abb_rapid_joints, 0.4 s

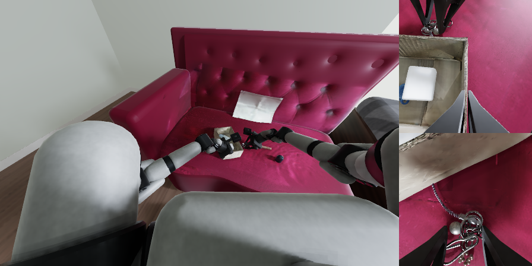R joints -31 38 -39 -61 3 2 -55, 553 -240 14, 15 50 -85, 96 -29 0, 37. L joints -16 23 -50 -106 1 41 -32, 455 -112 76, 17 -69 -71, -97 -23 0, 3. Torso joints 360. Base. Camera 65 62 634, 69 1 -72, 2 -100 0
T_ROB_R: MoveAbsJ [-31.3,38.0,-39.3,-60.7,2.9,1.7,-55.4], vmax, fine, tool0;
T_ROB_R: g_MoveTo 37.0;
T_ROB_L: MoveAbsJ [-15.6,22.6,-50.0,-105.9,0.6,40.8,-32.5], vmax, fine, tool0;
T_ROB_L: g_MoveTo 3.3;
Set_torso [360.0];
Set_base [0.0,0.0,0.0];

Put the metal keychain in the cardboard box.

T_ROB_R: MoveAbsJ [-30.9,41.7,-38.3,-61.9,6.8,3.3,-54.3], vmax, fine, tool0;
T_ROB_R: g_MoveTo 0.0;
T_ROB_L: MoveAbsJ [-15.5,22.7,-50.0,-105.9,0.7,41.1,-32.4], vmax, fine, tool0;
T_ROB_L: g_MoveTo 0.0;
